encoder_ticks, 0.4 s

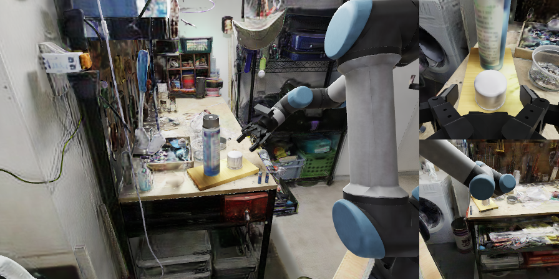R joints -222 -63 101 -98 -40 -127, 591 -100 109, 27 79 -55, 94 -33 -1, 85. Camera 72 615 560, 64 -63 -44, -71 -71 -1
-479,1335,3203,933,1590,600,85

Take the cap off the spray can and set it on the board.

-508,1304,3158,1031,1575,563,85
